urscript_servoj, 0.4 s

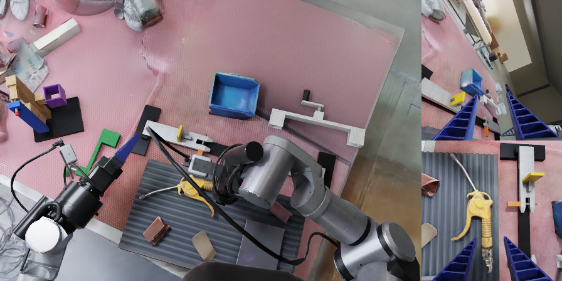R joints -56 -26 40 -106 -56 92 -104, 358 32 148, 10 40 -91, 99 -13 6, 44. L joints 18 32 5 -117 113 22 106, 412 237 215, 91 -42 -6, -12 -40 91, 47. Camera 137 17 1105, 31 4 -95, 13 -99 0
servoj([-0.9817, -0.4558, 0.7059, -1.8422, -0.9745, 1.6108, -1.8208]) # right
rq_move(146) # right
servoj([0.3108, 0.5592, 0.0889, -2.0377, 1.9662, 0.3906, 1.8499]) # left
rq_move(138) # left

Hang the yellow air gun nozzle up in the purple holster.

servoj([-1.0279, -0.4482, 0.7451, -1.7977, -1.0123, 1.5891, -1.8322]) # right
rq_move(149) # right
rq_move(139) # left
